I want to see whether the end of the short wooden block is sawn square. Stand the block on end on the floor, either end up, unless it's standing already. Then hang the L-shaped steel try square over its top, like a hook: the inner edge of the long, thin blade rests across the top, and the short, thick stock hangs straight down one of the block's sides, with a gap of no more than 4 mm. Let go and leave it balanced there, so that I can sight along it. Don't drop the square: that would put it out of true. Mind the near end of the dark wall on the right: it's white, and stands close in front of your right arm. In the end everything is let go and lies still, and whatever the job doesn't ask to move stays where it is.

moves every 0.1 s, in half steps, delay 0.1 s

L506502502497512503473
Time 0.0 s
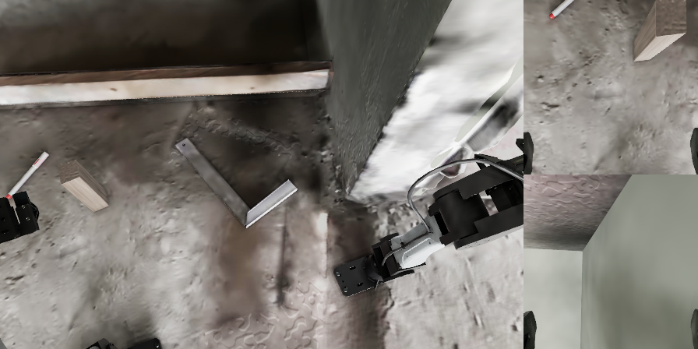C566 R621688350471554579406501465098 L386671306484590541594501534098

L511504504494526504473
L529516513488548509487
L551524523484566509500
L578536532483582511500
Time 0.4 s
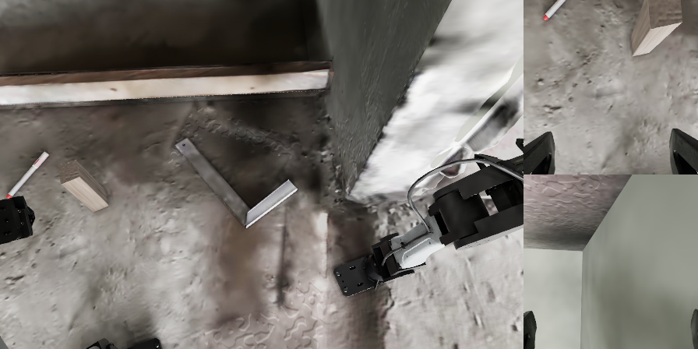C566 R621688350471554579406501465098 L388672307487591540598505521072

L591546537483590513500
L602552541483596513500
L604554548486596514500
L605556551489596513500
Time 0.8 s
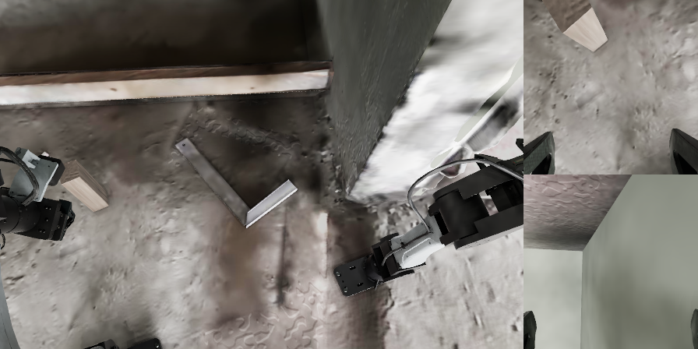C566 R621688350471554579406501465098 L404680313500595532596509474072

L607560550489596513500
L610562548489596513500
L612564549490596511500
L612566549491596512500
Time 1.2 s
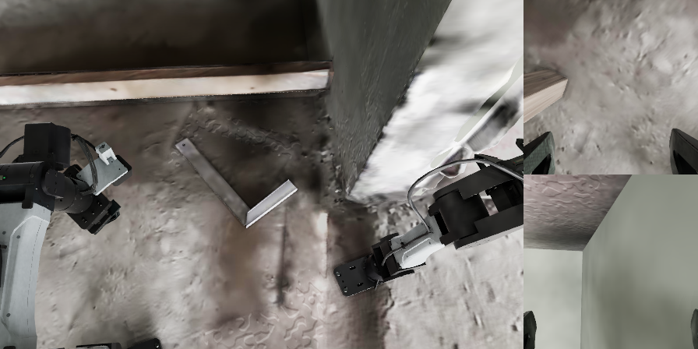C566 R621688350471554579406501465098 L423690321509597523570510429072

L611566551492596510500
L615564552495598507500
L615556559499598504500
L618550562500598500500
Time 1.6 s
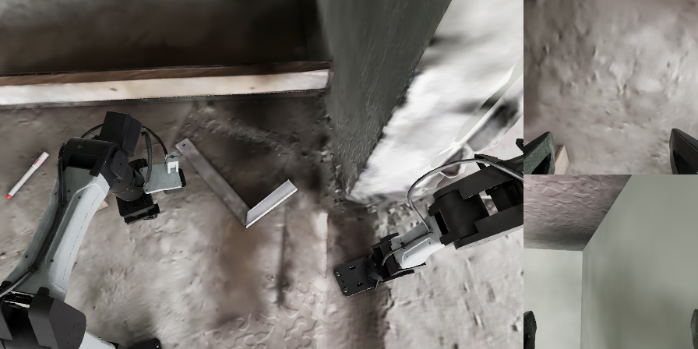C566 R621688350471554579406501465098 L441705328511599507527504404072

L620552563501600496500
L619558560500600494500
L616562555496602492500
L606558547497596490500
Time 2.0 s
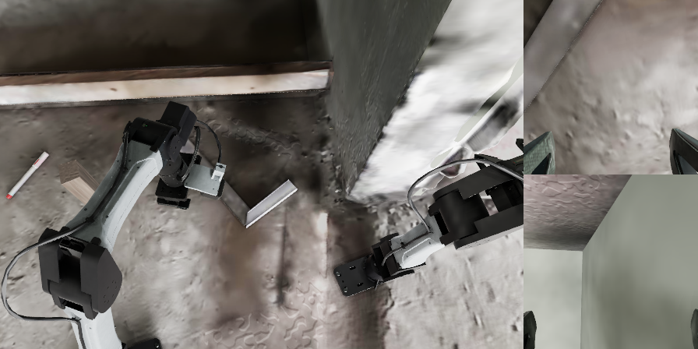C566 R621688350471554579406501465098 L459717338511599498477500403072

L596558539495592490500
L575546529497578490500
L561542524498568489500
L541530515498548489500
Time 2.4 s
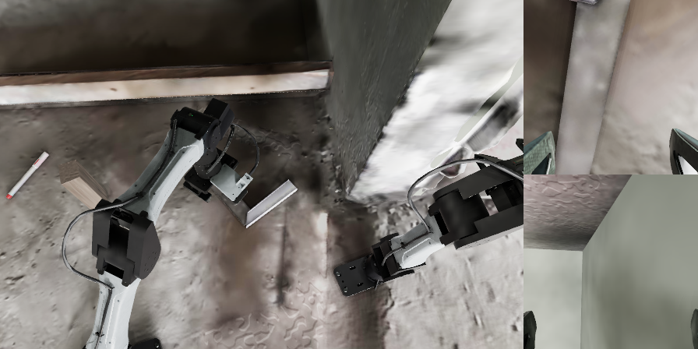C566 R621688350471554579406501465098 L472728344508599488438496422072

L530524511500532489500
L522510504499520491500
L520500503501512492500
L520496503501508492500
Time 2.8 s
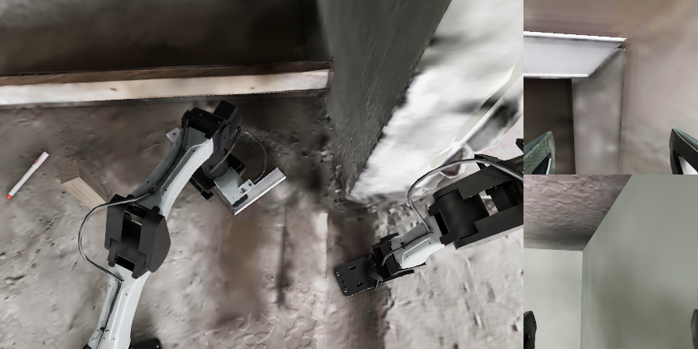C566 R621688350471554579406501465098 L474733345507599486427496432072

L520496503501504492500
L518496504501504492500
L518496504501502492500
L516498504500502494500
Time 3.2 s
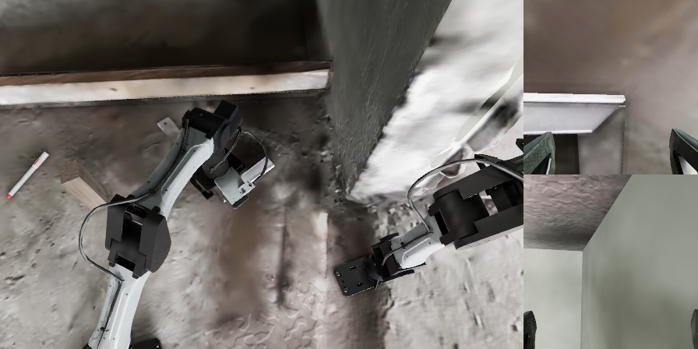C566 R621688350471554579406501465098 L475732345508599486425497434072

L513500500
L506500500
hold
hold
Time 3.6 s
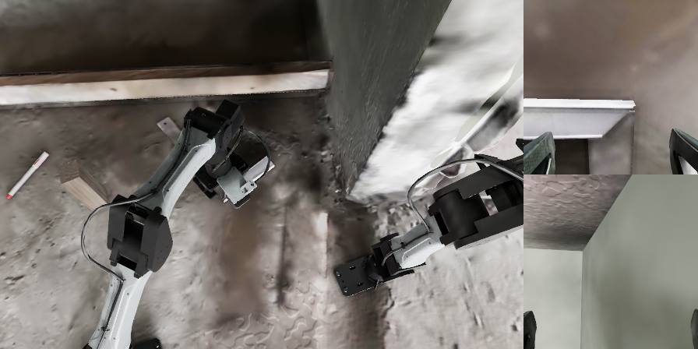C566 R621688350471554579406501465098 L477732345510598486425499434072

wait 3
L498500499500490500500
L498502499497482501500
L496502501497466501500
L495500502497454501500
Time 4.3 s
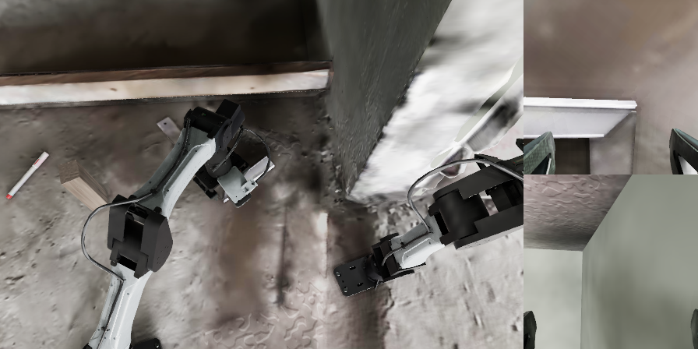C566 R621688350471554579406501465098 L477732345511598486427499432072

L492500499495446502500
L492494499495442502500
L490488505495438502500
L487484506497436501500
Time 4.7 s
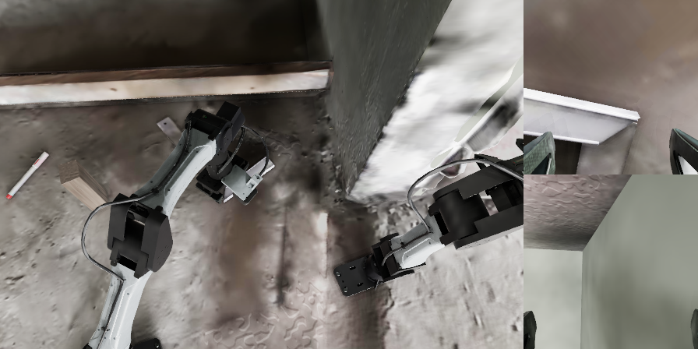C566 R621688350471554579406501465098 L477734345512598486443495418072

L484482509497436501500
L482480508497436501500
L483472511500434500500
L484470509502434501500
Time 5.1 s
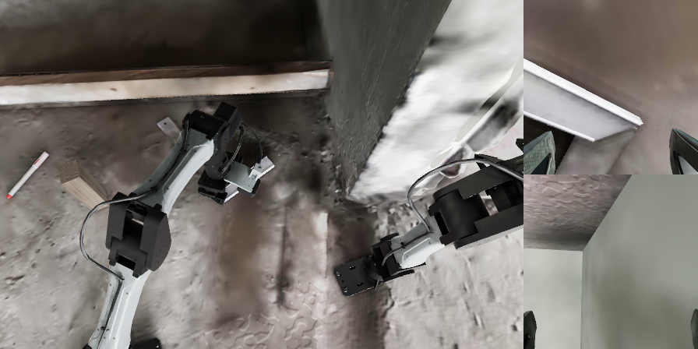C566 R621688350471554579406501465098 L476736346513598486469491406072

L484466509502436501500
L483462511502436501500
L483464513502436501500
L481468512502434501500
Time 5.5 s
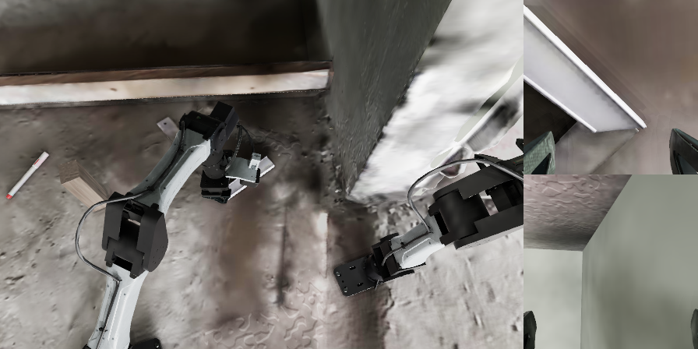C566 R621688350471554579406501465098 L475736347515598489496489401072

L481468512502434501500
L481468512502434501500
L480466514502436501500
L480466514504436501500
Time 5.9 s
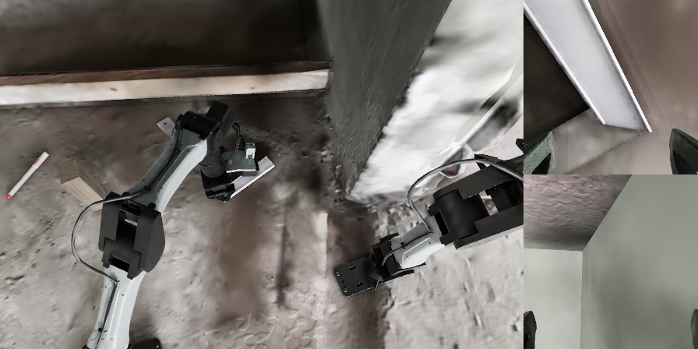C566 R621688350471554579406501465098 L474736349516598491525488404072

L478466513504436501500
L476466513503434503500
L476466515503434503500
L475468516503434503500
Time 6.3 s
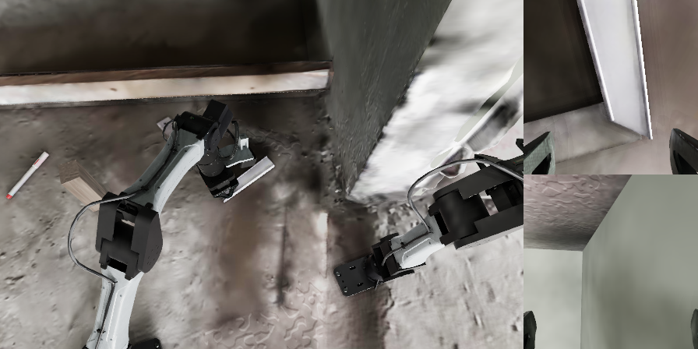C566 R621688350471554579406501465098 L474736350517598494551486415072

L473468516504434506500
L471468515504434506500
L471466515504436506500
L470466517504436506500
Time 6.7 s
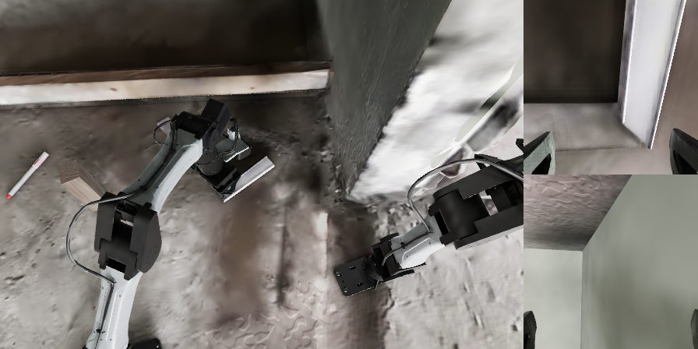C566 R621688350471554579406501465098 L473736351516599496573486433072

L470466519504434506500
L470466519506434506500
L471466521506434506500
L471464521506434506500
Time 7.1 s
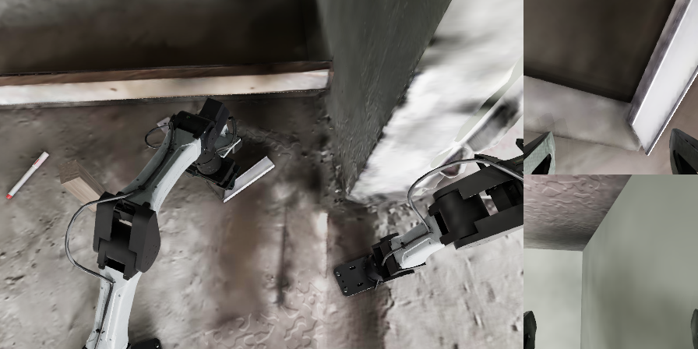C566 R621688350471554579406501465098 L471736352514599497589486456072

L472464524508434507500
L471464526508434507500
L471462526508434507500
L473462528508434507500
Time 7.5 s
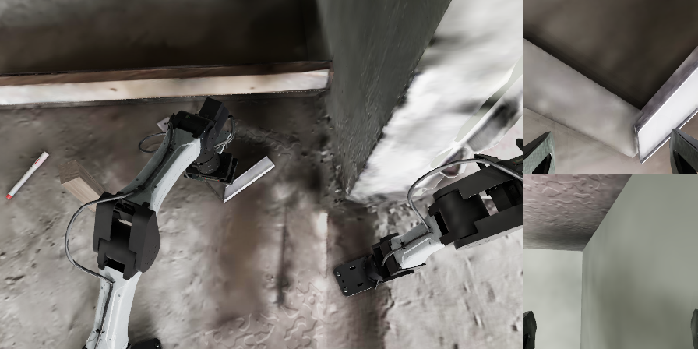C566 R621688350471554579406501465098 L470736353512599499598488483072

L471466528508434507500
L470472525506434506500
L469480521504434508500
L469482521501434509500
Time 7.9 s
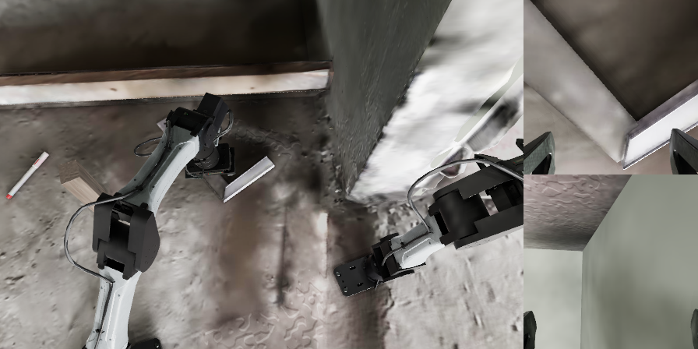C566 R621688350471554579406501465098 L469733356511599503599489510072

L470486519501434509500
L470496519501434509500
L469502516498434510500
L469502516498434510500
